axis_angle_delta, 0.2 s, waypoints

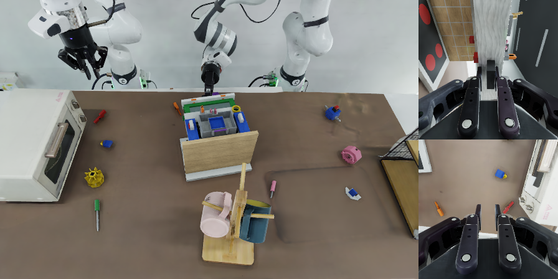R 404 -367 345, 0 0 -100, 12 -99 0, 22. L 325 -15 167, 99 -10 3, -3 -1 100, 21. Camera 1031 -35 884, -58 3 -81, 1 100 2

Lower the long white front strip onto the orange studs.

right position: 0.0 0.0 0.0; rotation: -0.85 0.41 0.32 0.5; gripper: 2.2
left position: 3.6 0.9 0.5; rotation: -0.09 0.91 0.41 0.9; gripper: 2.0
